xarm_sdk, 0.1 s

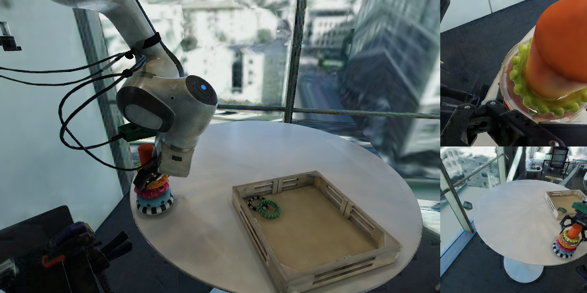R 410 126 86, -15 54 -83, 97 26 0, 84. Camera 206 -425 495, 55 69 -48, 78 -63 -1
arm.set_servo_cartesian([409.8, 126.0, 85.8, -179.8, -33.8, 105.0])
arm.set_gripper_position(809)

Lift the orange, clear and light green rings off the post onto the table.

arm.set_servo_cartesian([406.6, 125.0, 128.2, -179.6, -33.8, 104.9])
arm.set_gripper_position(560)
